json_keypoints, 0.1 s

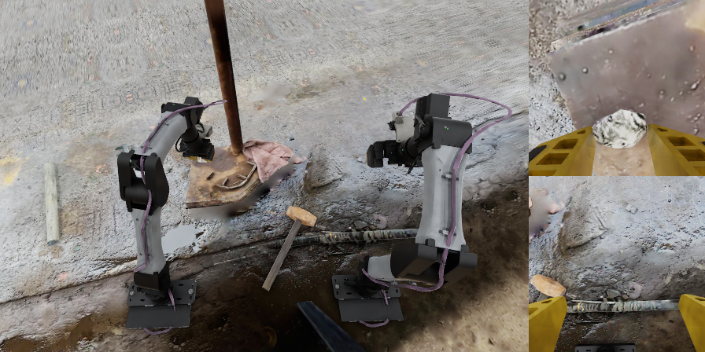R 266 -359 297, 44 -1 -90, -1 -100 1, 94. L 432 209 111, 9 -9 -99, -22 -97 7, 41. Camera -190 -3 916, 56 -1 -83, -3 -100 -1
{"right": {"points": [212.6, -357.8, 404.7, 266.1, -302.0, 296.6, 265.4, -416.4, 297.7]}, "left": {"points": [420.9, 219.5, 230.0, 424.9, 179.1, 113.0, 438.2, 239.0, 108.9]}}

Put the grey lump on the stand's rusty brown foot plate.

{"right": {"points": [212.6, -357.7, 404.8, 266.1, -301.9, 296.6, 265.4, -416.3, 297.8]}, "left": {"points": [419.3, 214.1, 228.9, 429.8, 193.3, 110.8, 434.5, 212.7, 109.5]}}
